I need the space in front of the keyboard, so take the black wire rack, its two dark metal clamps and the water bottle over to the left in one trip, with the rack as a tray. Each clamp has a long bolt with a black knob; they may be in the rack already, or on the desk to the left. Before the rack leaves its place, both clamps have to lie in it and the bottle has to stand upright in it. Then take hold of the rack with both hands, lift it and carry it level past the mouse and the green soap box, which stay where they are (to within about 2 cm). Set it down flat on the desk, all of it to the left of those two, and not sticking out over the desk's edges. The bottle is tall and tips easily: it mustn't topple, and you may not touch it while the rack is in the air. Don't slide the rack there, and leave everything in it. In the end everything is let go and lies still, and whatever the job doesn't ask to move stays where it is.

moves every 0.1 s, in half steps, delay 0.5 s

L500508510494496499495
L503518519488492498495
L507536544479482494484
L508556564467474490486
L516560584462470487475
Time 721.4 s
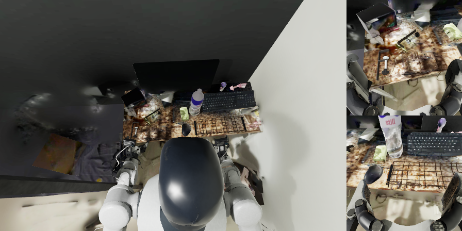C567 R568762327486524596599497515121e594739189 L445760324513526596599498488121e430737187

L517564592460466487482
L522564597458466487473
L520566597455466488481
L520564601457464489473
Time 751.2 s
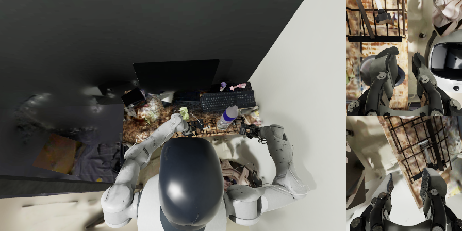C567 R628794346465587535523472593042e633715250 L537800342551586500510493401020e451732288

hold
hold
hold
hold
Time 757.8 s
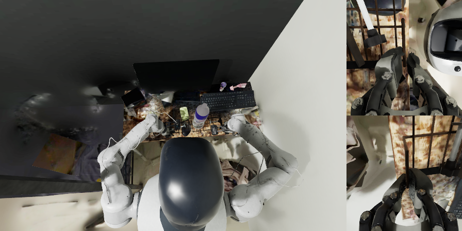C567 R584799349488598515492484598004e625706274 L492799340551586497510491401004e413727282

R392504490 L391498500500500502496
R392504490 L391500500
R392504492 L391500500
R390502494 L386496501
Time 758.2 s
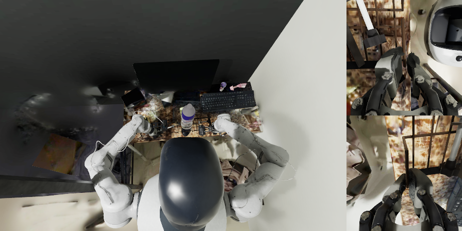C567 R566798349488598515492484598004e619708281 L474799339551586497510491401004e403723277

R390502494 L386496503
R390502492 L388496504
R390502492e421532523 L388496502
R392502492e416532518 L388496504
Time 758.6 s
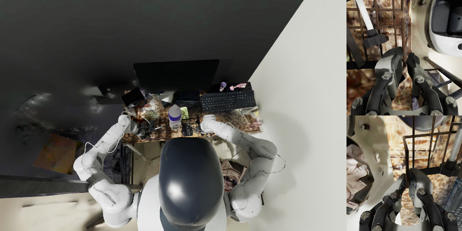C567 R545799347488598515491484598004e609711289 L453800338552586496509490401004e394714274

R404512490 L402506504
R418520492 L416514504
R452534494 L449530504
R477544494 L473542502e526520527
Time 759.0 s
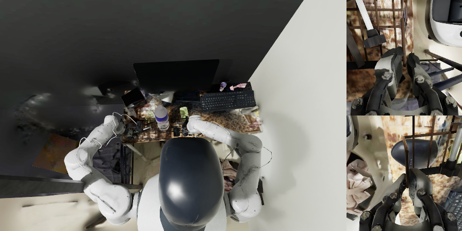C567 R523799347488598515491484598004e594715296 L431799337552586496509490401004e390701276

R493548493 L490542500e530520527
R493544493 L490536500
R495536493 L493530503
R497530491 L494526501
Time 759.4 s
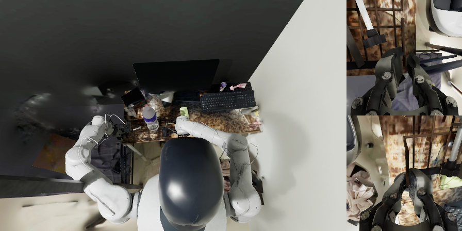C567 R504801346487598515491484598004e580720299 L412802337551586497509491401004e391699279

R497520493 L495516503
R497516493 L495512503
R497510495 L495506503e511502510
R497506493 L496502501e507496509
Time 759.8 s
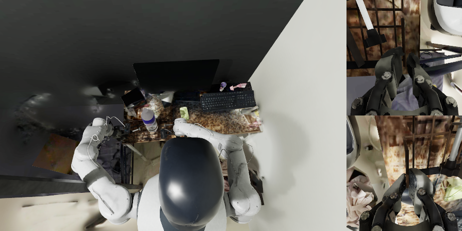C567 R503809346488598515491484598004e576723298 L411809337551586496509490401004e395703282

R497504493 L494500501
R497504493 L496500501
R497502493 L495500503
R497502493 L495500503
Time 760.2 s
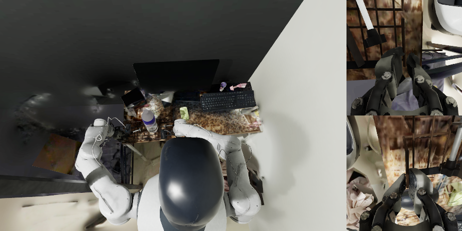C567 R503812346488598515491484598004e575724297 L411813337551586497510490401004e398706284

R499502496 L496500501
R499502496 L496500501
R497502495 L496500501
R497502495 L496500501
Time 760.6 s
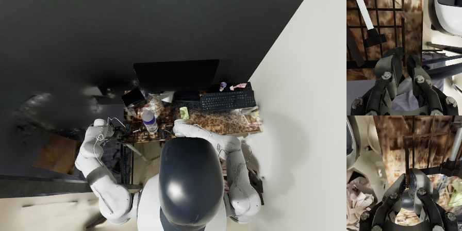C567 R503812346488598515491484598004e574724297 L411813337551586496509490401004e398706285

R499502496 L496500501
R499502496 L496500501
R497502495 L496500501
R497502495498500500514 L496500501500500500514
R499504496498500500510 L496500501500500500509
R499504496500498500515 L500500502500500500514
R497504493500498500509 L504502499500502500509
R497504491498498500506 L505502497500502500506
R499504492 L505502497
R499504494 L505500497
R499504494 L502500498
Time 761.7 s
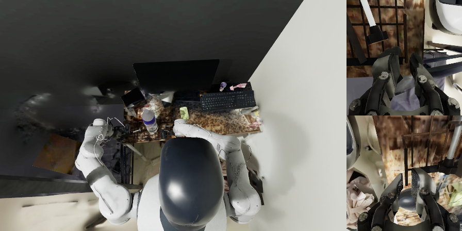C567 R503812347488598515492484598015e574724297 L410812338551586497510491401014e399706285

R499504494
R499488492 L496488499
R502474490 L488476498
R503450484 L476456496
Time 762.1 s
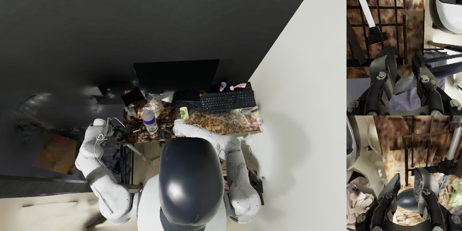C567 R503812346488598515491484598022e574724297 L410813337550586497509491401021e399705285

R508436477 L470442495
R508420465 L464426484e466436482
R510410451 L460416473e460424471
R505430460 L468436474
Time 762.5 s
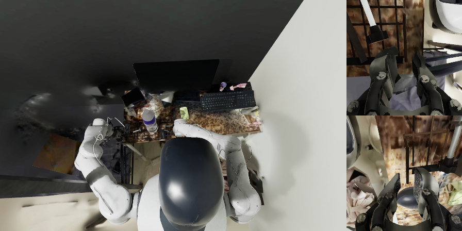C567 R503810346488598514491484598022e575723298 L409811338550586497509491401021e397704284

R502456474 L482458485
R503484484 L497482491
R499498492e506486503 L500494498
R501504494e501488504 L505500497
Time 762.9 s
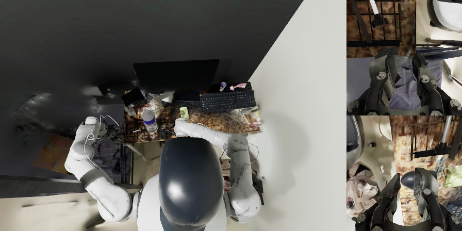C567 R506793339489598514492485599022e583719299 L401796334550586497509491401021e391694280

R503504496 L505500497
R501504494 L505500497
R499504494 L503500496
R499506494
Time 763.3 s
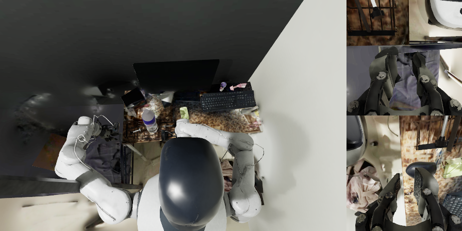C567 R506788337488598515491484598022e587716299 L398791333550586497509492401021e388688277

R499506494
R499506494 L502502498
R499506494 L502502498
R499506492
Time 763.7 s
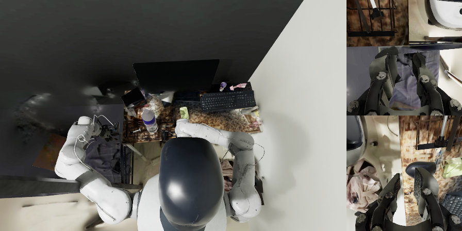C567 R506787337488598515491484598022e587714299 L398791333550586497509492401021e388688277

R499504494
R499502496
R499502496
R499502496
R499502496
hold
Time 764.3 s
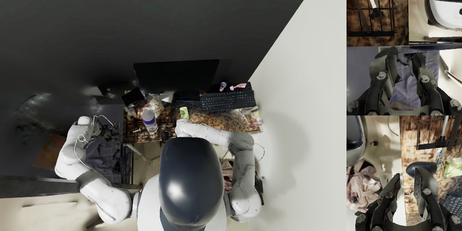C567 R507788337488598515491484598022e587714299 L398791333551586497509491401021e388688277

hold
hold
hold
hold
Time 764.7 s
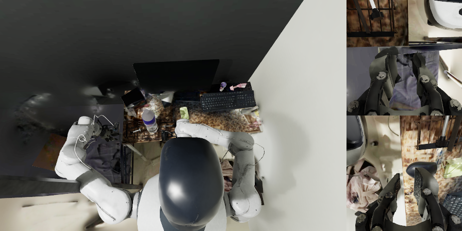C567 R506788336488598514491484598022e587714299 L398791332551586497509491401021e388688277

hold
hold
hold
hold
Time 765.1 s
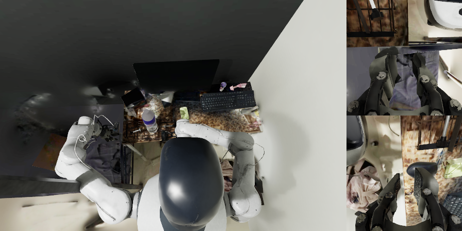C567 R506788336488598514491485598022e587714299 L398791332551586497509491401021e388688277

hold
hold
hold
hold
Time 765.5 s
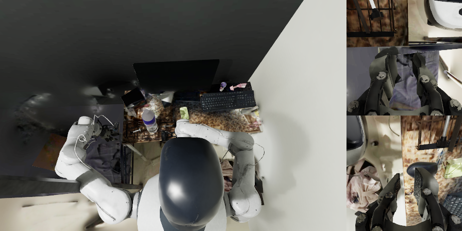C567 R506788336488598514491485598022e587714299 L398791332551586497509491401021e388688277

done
